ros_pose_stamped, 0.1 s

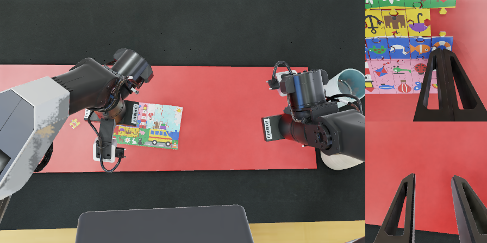R 293 -275 83, 25 3 -97, 15 -99 1, 30. L 322 69 24, 0 -1 -100, 15 99 -1, 2. Camera 150 -3 852, 19 -9 -98, -4 -100 8
right_pose: {position: {x: 0.2926, y: -0.2749, z: 0.0825}, orientation: {x: -0.989, y: -0.075, z: -0.128, w: 0.004}}
right_gripper: {position: 0.0296}
left_pose: {position: {x: 0.3222, y: 0.0694, z: 0.0238}, orientation: {x: 0.073, y: 0.997, z: -0.004, w: 0.002}}
left_gripper: {position: 0.0022}

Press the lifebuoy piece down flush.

right_pose: {position: {x: 0.2929, y: -0.2748, z: 0.0825}, orientation: {x: -0.989, y: -0.074, z: -0.129, w: 0.003}}
right_gripper: {position: 0.0292}
left_pose: {position: {x: 0.3195, y: 0.0697, z: 0.0187}, orientation: {x: 0.073, y: 0.997, z: -0.001, w: -0.003}}
left_gripper: {position: 0.0013}
